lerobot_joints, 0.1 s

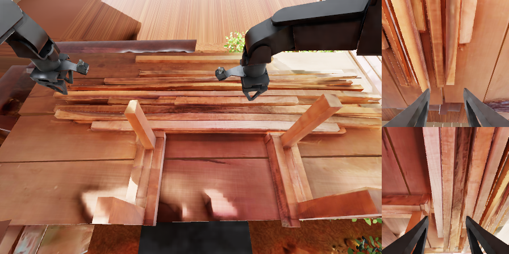R joints -86 25 114 -74 -72 36 67, 596 -161 204, 1 -18 -98, 100 -1 1, 51. L joints 64 -44 -58 51 -4 -87 -25, 614 441 201, 3 10 -99, -100 2 -3, 46. Torso joints 31. Base. Camera 219 27 618, 50 0 -86, 1 -100 0
{"right_j1.pos": -85.7, "right_j2.pos": 25.1, "right_j3.pos": 114.3, "right_j4.pos": -73.6, "right_j5.pos": -72.3, "right_j6.pos": 35.5, "right_j7.pos": 66.9, "right_grip.pos": 51, "left_j1.pos": 64.4, "left_j2.pos": -43.8, "left_j3.pos": -57.5, "left_j4.pos": 50.6, "left_j5.pos": -3.6, "left_j6.pos": -87.2, "left_j7.pos": -25.0, "left_grip.pos": 46, "t1.pos": 31.2, "forward.pos": 0.0, "left.pos": 0.0, "turn_left.pos": 0.0}

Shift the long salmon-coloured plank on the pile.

{"right_j1.pos": -81.0, "right_j2.pos": 23.9, "right_j3.pos": 114.0, "right_j4.pos": -69.7, "right_j5.pos": -67.6, "right_j6.pos": 35.9, "right_j7.pos": 64.3, "right_grip.pos": 52, "left_j1.pos": 64.3, "left_j2.pos": -41.9, "left_j3.pos": -68.7, "left_j4.pos": 47.4, "left_j5.pos": -8.4, "left_j6.pos": -79.3, "left_j7.pos": -13.2, "left_grip.pos": 46, "t1.pos": 31.2, "forward.pos": -0.1, "left.pos": 0.0, "turn_left.pos": 0.0}
